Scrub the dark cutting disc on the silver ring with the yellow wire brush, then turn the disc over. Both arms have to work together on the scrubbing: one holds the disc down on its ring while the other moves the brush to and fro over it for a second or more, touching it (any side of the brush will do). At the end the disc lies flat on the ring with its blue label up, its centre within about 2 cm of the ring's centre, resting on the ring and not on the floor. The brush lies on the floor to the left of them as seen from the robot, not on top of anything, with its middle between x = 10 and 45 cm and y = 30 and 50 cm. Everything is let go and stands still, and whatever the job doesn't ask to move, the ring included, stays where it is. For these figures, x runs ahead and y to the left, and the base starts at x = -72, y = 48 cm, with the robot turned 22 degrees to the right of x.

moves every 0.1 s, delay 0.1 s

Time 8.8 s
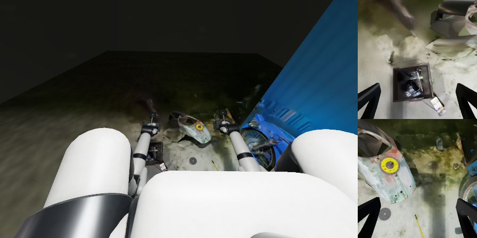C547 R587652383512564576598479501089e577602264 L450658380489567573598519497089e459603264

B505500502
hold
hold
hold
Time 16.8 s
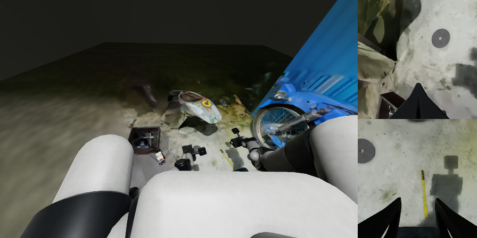C547 R620690360493587548595492529040e583588282 L527668333532569565525560424000e453603247

R505516498499499500500 L500521499501505503500
R505513500498498500500 L501517499501505503500
R507521497 L498528498500507504500
R506516500 L499521498500505503500
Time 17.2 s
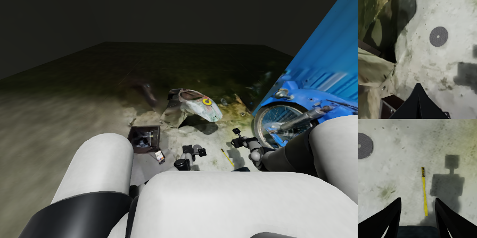C547 R621690359492588547595493530040e584588282 L527669332533570564518561423000e452602249

R505522497498499500500 L499526500501507504500
R504518498 L500520498501505503500
R504511499 L498514499500503502500
R505516497 L500521499501505503500
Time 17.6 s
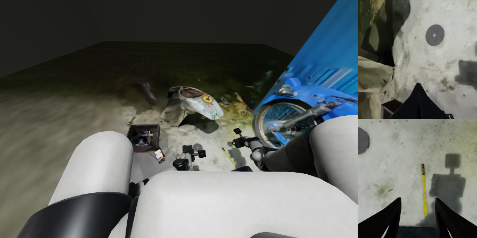C547 R623689358492589545595493531040e585587282 L526670332534570562511563423000e450601251

R504513499498499501500 L501517500501505503500
R506521496498498500500 L499527499501507504500
R506516500498498500500 L500520498500505503500
R505522496 L498528499501507505500
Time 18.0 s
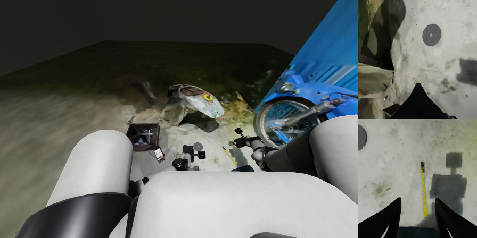C547 R624688358491589544595494531040e586587282 L527670332536570561504565424000e449600253

R503517499 L499521498501505503500
R502511500 L499513500
R503517497498499500500 L499521499500505503500
R504515498 L500517499500505503500
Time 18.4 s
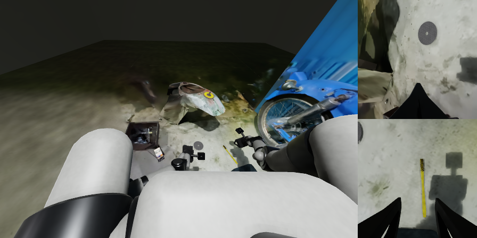C547 R626688357491590543594494532040e587586282 L526670332537571560497565424000e448599254

R506523495497498500500 L499527499501507505500
R505518497 L500521498501505503500
R506522496 L499527499501506504500
R504517499498499501500 L499520499500505503500
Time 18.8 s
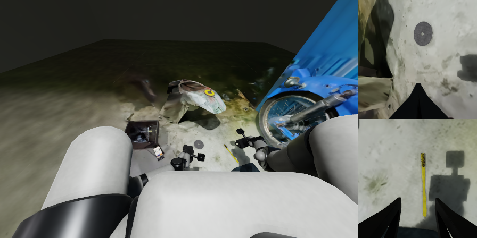C547 R627688355490591541594495534040e587586282 L527671332539572558487567426000e447597257

R503511500 L499513499500503502500
R505515498499499499500 L498522499501505503500
R505514499498499500500 L502516499501505502500
R506521497498498499500 L499526499501506504500
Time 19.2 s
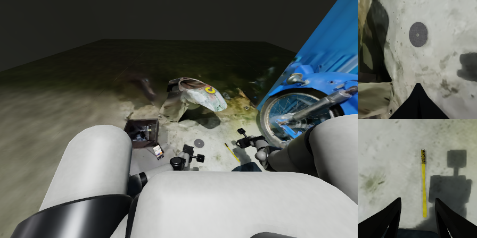C547 R629687355489591540594497534040e588586282 L526671332540572556480567428000e445596258

R504517499498498500500 L499520498500505503500
R504523496 L499527500501507504500
R504517499 L499521499501505503500
R503511500499499500500 L499513499
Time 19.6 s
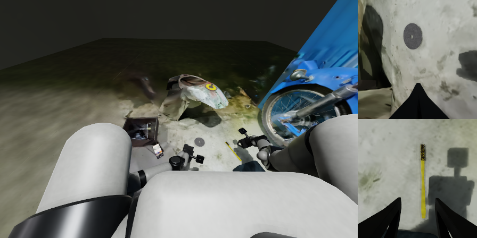C547 R630686354488592538593497536040e589585282 L526671332541573555472567431000e444594260

R503516497498499500500 L501520498501505503500
R504514499 L500517500501505503500
R505521497497498500500 L499523500501506504500
R505523496497498501500 L500526498501507504500
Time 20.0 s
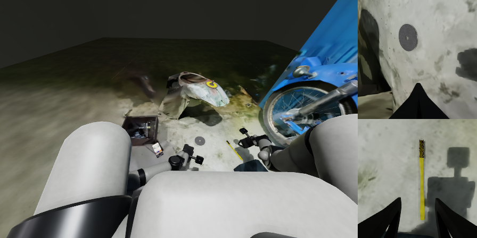C547 R632685353488592537593498537040e590584282 L526671332541574554466567434000e444594262

R506524496497498500500 L499528498501507504500
R505516499 L497522499500504504500
R504512501 L497519499500503503500
R503510501 L500515499500504502500
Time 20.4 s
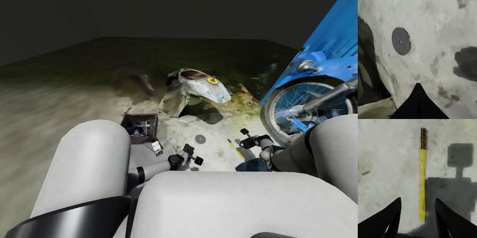C547 R633685352487593534593499538040e591584282 L526671331542575552459566437000e443592263

R504510500499499500500 L500515499500504502500
R503509500 L498514498500503503500
R503508500 L498513498500502503500
R503508500 L499512498500502502500
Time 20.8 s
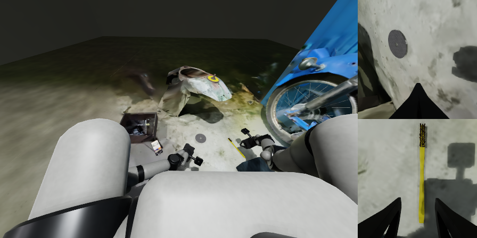C547 R634684351486593534592500538040e591583282 L527671331542575550455566440000e443591265

R503507499499499500500 L499511499500503502500
R502507500 L499511499500503502500
R502504501 L498508499
R501502501 L498506498
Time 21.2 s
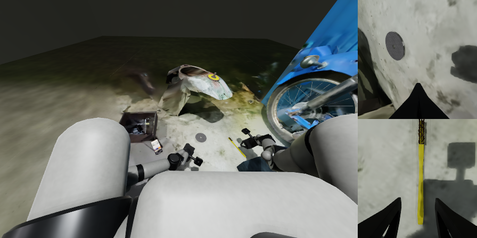C547 R635684351486593533592500538040e592583281 L527671331543576550452566441000e442590265

L498504498
L499503499
L499503499
L499503499
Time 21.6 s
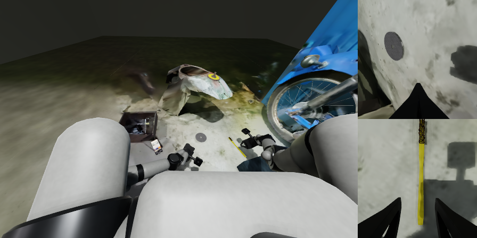C547 R635684351486593533592500539040e592583281 L526671331542576549452565441000e442590265

L500502499
hold
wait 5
R501510499 L503508504
R502518499501500501500 L506515507
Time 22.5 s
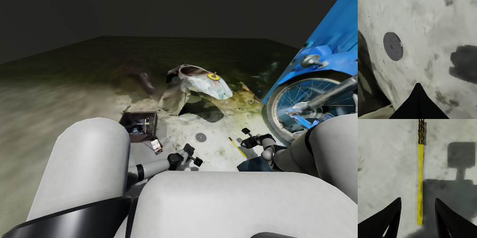C547 R635683351486593533592500539040e592584281 L526671331542576549451565441000e443591266

R502529497 L509523512
R502534496503501501500 L514527515
R501526499502500502500 L511518510
R502527497502501502500 L510518513
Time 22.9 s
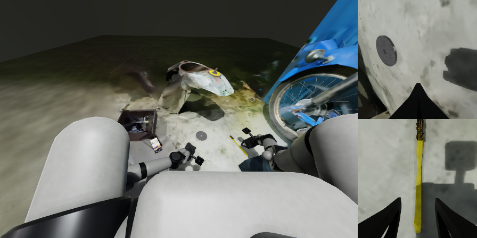C547 R636683351486593533592500540040e592583281 L529672333542577548450563441000e445591267

R503527498503501502500 L511520516
R501521499503501501500 L509516513
R500518498 L510514511
R500514500 L508514511
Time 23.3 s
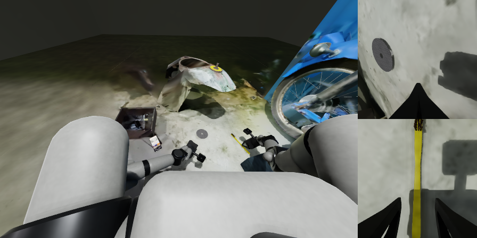C547 R636683350485593534592500540040e593583280 L532671337542577548450563441000e447592269

R500512502 L508512512
R500510501 L508510510
R500507501 L505506507
R500506501 L505503507
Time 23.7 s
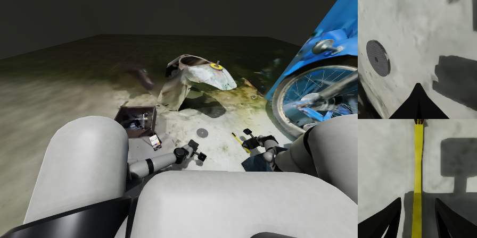C547 R636683350485593534592500540040e593584280 L534673339541578548450563441000e451593270

R500506501 L505503507
R500506500 L506504508
R500506500 L505504508
R500506501 L505504507
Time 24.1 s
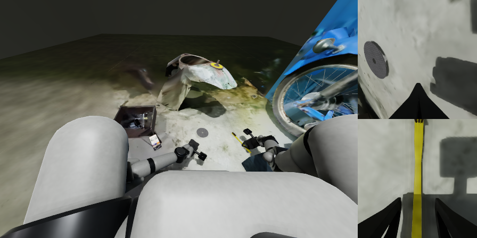C547 R636683350485593535592500540040e593584280 L535674340541578547449563441000e452593271

R500505501 L504503507
R499504500 L503501506
R500503499 L503498505
R500503500 L503497504
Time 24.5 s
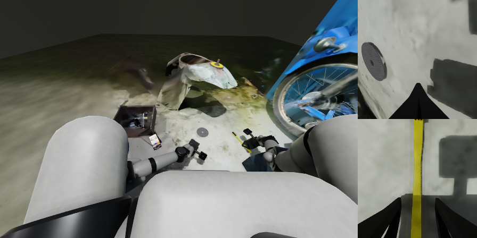C547 R636683350485593535592500540040e593584280 L536674341541578547449563441000e453594271

L502498504
L502498504
L502498504
L502498503
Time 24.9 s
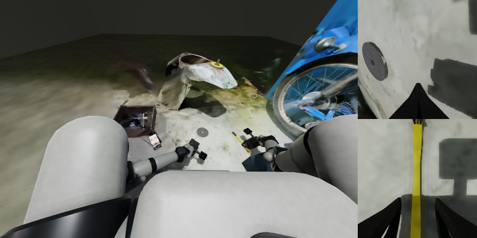C547 R636682351484592536592500540040e593584280 L536674341541578547450563441000e453594272

L502499502
hold
hold
hold
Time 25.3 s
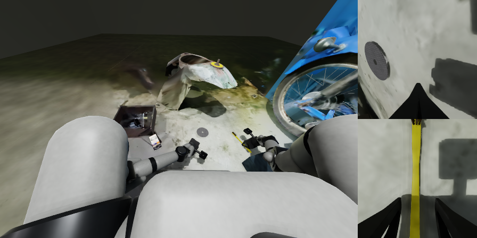C547 R637682351485592536592500539040e593584280 L536673342542577548450564441000e454594272

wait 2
R500501500500500501461
R500501500500500501461
R500502499500499500476
R500502499499499500490
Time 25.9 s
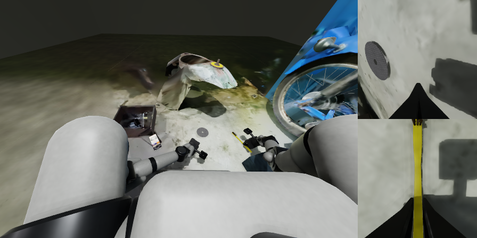C547 R636682351484592537592500539011e593584280 L536673342542577548450564441000e454594272

R500502499499500500490
R500502499499500500490
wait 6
R501497502505498498490
R500494501507497497490
R497493494510496495490
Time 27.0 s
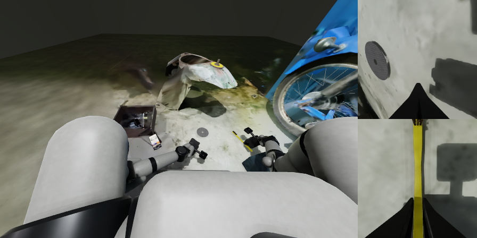C547 R638679353487590541591495541011e592588275 L536673342542577548450564441000e454594272

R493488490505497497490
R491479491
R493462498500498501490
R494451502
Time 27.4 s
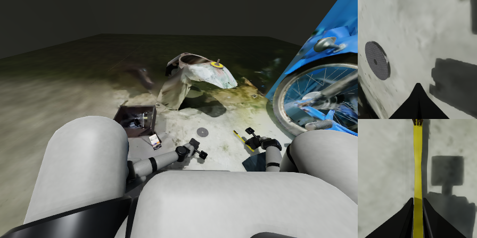C547 R635672350487588545589490544011e588599260 L536673342542577548450564441000e454594272

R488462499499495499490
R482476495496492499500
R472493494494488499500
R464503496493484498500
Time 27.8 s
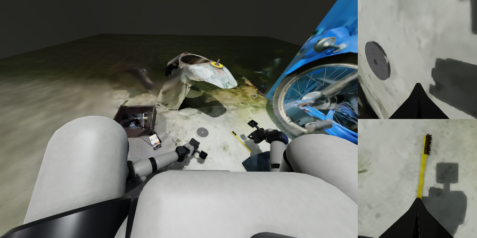C547 R631656351485589543585490551000e589601254 L536673342542577548450564441000e454594272

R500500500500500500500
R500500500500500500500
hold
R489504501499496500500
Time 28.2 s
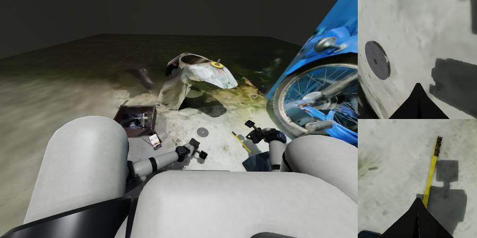C547 R627656350483590539582491557000e590601253 L536673342542577548450564441000e454594272

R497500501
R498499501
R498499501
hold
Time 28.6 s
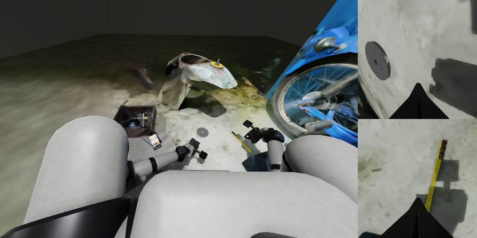C547 R625656351482591539581491558000e590601253 L536673342542577548450564441000e454594272

hold
hold
R506513500498504501540
R512525500496507502540
R515534500495510502531
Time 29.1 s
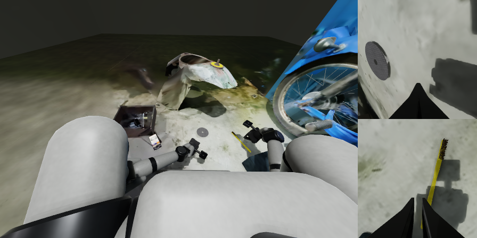C547 R626659350482591537582493557020e590600254 L536673342542577548450564441000e454594272

R516532503496510501510
R511522506498507500500
R510518506499506500500
R509519505499505500500
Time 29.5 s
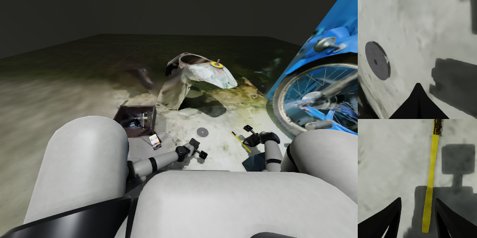C547 R632671349484593533589499546039e589598262 L536673342542577548450564441000e454594272

R508519504498505501500
R504513504499503501500
R501508507
R500509507
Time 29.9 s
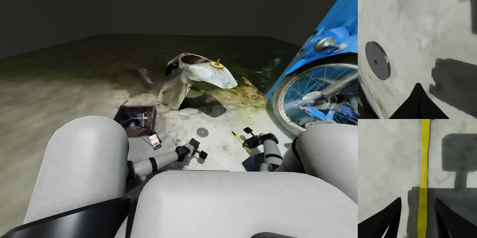C547 R635678349486594531591501541039e590594270 L536673342542577548450564441000e454594272

R499510505501501500500
R499508504
R498506505
R499506505
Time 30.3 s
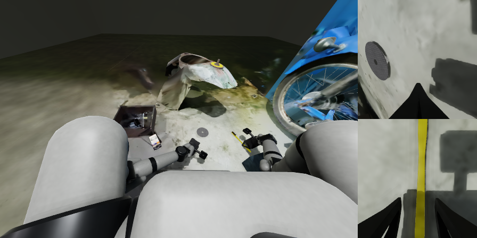C547 R636681349486594531592500540039e591590274 L536673342542577548450564441000e454594272

R498507505
R498505505
R498502505
R498501504
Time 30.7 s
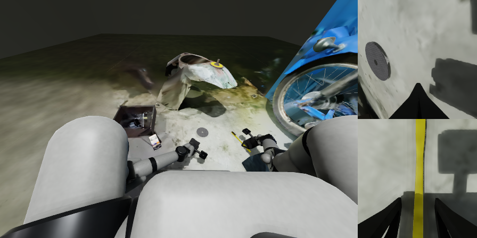C547 R636683350486594531592500540039e592585280 L536673342542577548450564441000e454594272

R498502503
R498503502
R498503502
R498503501
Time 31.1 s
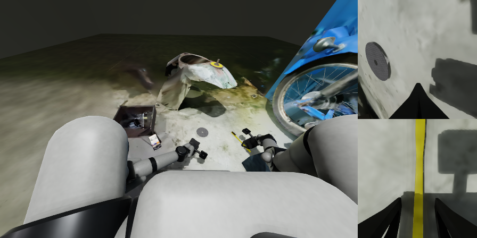C547 R636683350486594531592500540039e592584280 L536673342542577548450564441000e454594272

R498503501
R498502501
R498502501
R498502502
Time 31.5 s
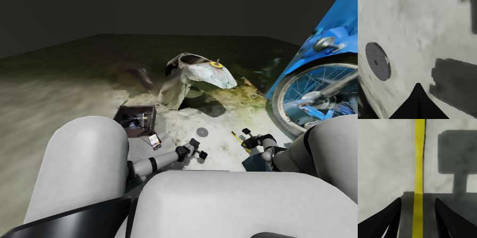C547 R636683350486594531592500540040e592584281 L536673342542577548450564441000e454594272

R499501502
R499501503
R499502502
R499502501
R499502501
R499503501
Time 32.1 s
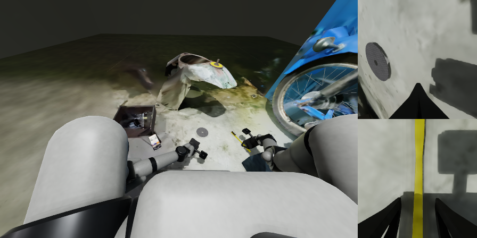C547 R636683350486594532592500540040e592584281 L536673342542577548450564441000e454594272

R497503500
R495504498
R496503499
R496502500
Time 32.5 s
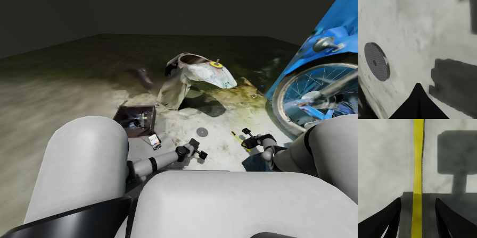C547 R636683351486594532592500540040e592584281 L536674342542577548450564441000e454594272

R497502499 L501498500
R497502499
R497502498
R497502499
R497502499
R497502499
R497502499
R497502499
R497502499
R497502499
R497502498
R497501500500500501460
R497499501500500501460
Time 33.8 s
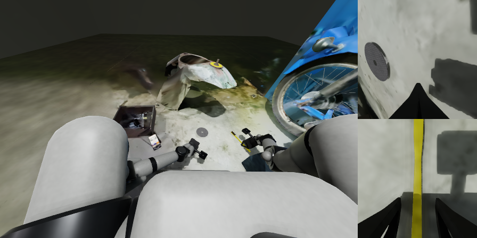C547 R635683351487594532592499540033e592584281 L536674342542577548450564441000e454594272

R499500501500500501476
R499500500500501500490
R499501499499501500490
R499501499500501500490
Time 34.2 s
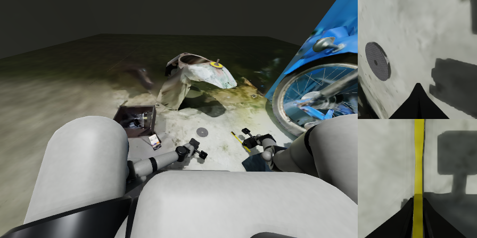C547 R635683351486594532592499540011e592584281 L536674342542577548450564441000e454594272

R498501499
hold
R500497501504499499490
R499492500506497497490
R497490493510496495490
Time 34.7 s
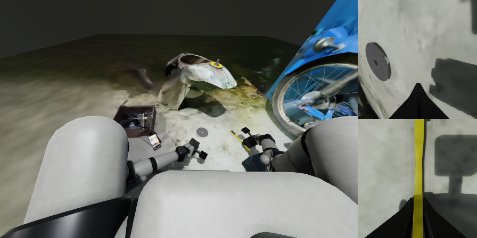C547 R635681353488592537591495542011e590588276 L536674342542577548450564441000e454594272

R489485489506495497490
R478482489501493500490
R467475495498490500490
R465469498498487498490
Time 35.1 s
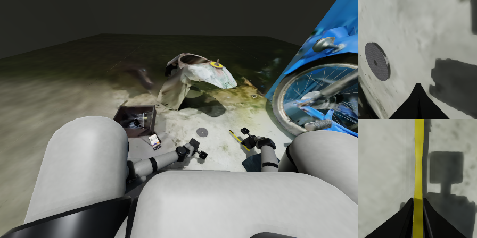C547 R628675351487590542587490548011e586600260 L536674342542577548450564441000e454594272

R463480496496484498490
R470492492493484497490
R473498492491483497490
R473497495491482496490e516492499
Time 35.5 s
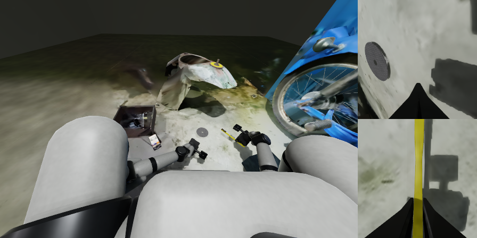C547 R613669351480592533574492567011e586602254 L536674342542577548450564441000e454594272

R475495498492482495490e517490503
R476492500492482495490
R478490502494482494490
R475490502495481494490
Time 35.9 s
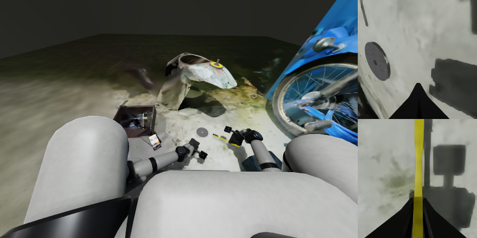C547 R601670348478596517557499582011e590600254 L536674342542577548450564441000e454594272

R474490501497480493490
R477489502499482493490
R488490502500488495490
R491491502499490495490e512490505
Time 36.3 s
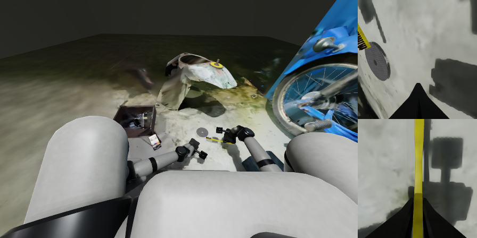C547 R589668348482598507533500594011e593598256 L536674342542577548450564441000e454594272

R490492501499490495490e512489507
R488491503500490496490
R493491503500492496490
R497493503500495497490
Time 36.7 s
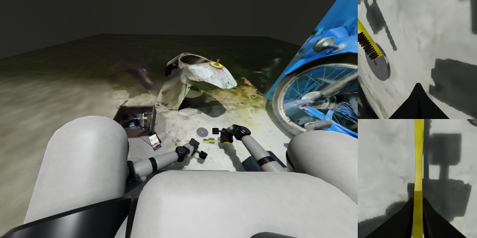C547 R584668348486599503521500598011e596595258 L536674342542577548450564441000e454594272

R496493502500495497490
R496493502500495497490e508492504
R493493501500494498490e509491505
R496492503501495498490
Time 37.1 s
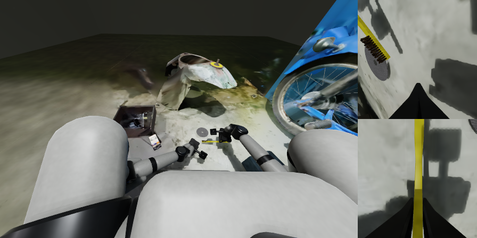C547 R581667347489599500514501599011e597594259 L536674342542577548450564441000e454594272

R497493504501495497490
R495494504501496498490
R499494503
R502494503
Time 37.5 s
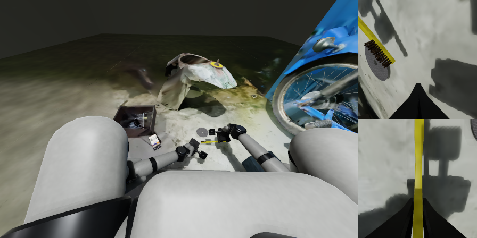C547 R579667347490600499510501599011e598592260 L536674342542577548450564441000e454594272

R502494503
R502494503
R502494503
R502496503
R502497502
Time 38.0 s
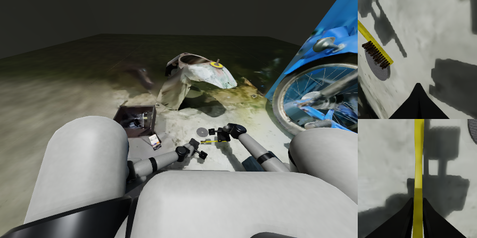C547 R579666348491600500509501600011e598592260 L536674342542577548450564441000e454594272

R501498501
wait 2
B505498500
B510496500
B514494500
B517493500
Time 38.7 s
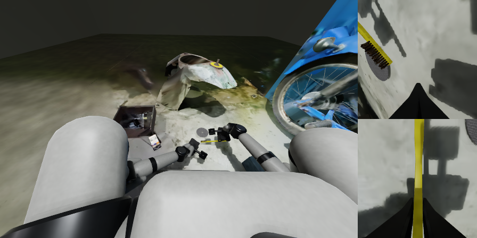C547 R579666348491600501509500600011e598592261 L536674342542577548450564441000e454594272

B518492500
B517492500
B517492500
B517492500
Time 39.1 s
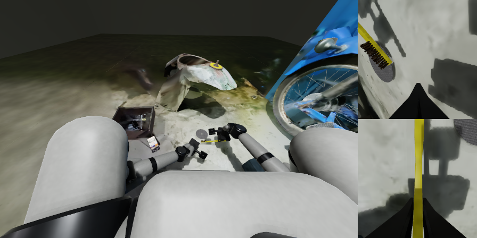C547 R579666348491600501509500600011e598592261 L536674342542577548450564441000e454594272

B517492500
B517492500
B517492500
B517491500
